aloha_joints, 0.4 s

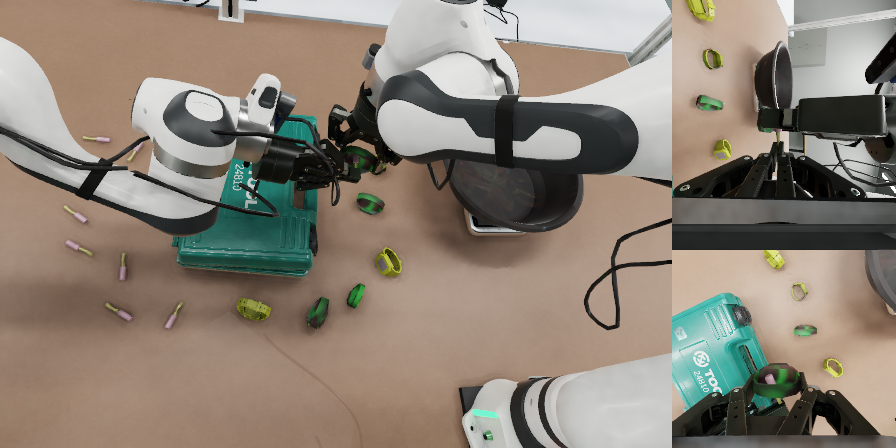R joints 5 1 30 -129 1 131 59, 427 -196 208, -1 0 -100, -39 -92 1, 60. L joints 3 81 -83 -105 -36 189 30, 390 -181 213, -3 -97 -22, -1 -22 98, 6. Camera -1 -2 851, 42 -20 -89, -6 -98 20
[0.060, 1.409, -1.449, -1.836, -0.627, 3.292, 0.529, 0.06, 0.083, 0.018, 0.516, -2.248, 0.023, 2.284, 1.034, 0.67]

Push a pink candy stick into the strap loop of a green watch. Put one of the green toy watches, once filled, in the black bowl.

[0.052, 1.409, -1.437, -1.814, -0.626, 3.275, 0.530, 0.25, 0.083, 0.018, 0.516, -2.248, 0.023, 2.284, 1.034, 0.23]
